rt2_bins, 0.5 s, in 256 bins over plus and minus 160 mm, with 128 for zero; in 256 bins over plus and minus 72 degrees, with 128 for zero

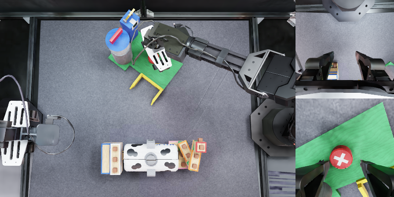R 250 -31 39, 0 1 -100, -90 -43 -1, 52. L -13 308 199, -2 -2 -100, 100 -2 -2, 53. Camera 2 -9 844, 12 0 -99, 0 -100 0

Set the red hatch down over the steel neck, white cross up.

0 129 128 120 128 128 128 2 128 128 128 128 128 128 0
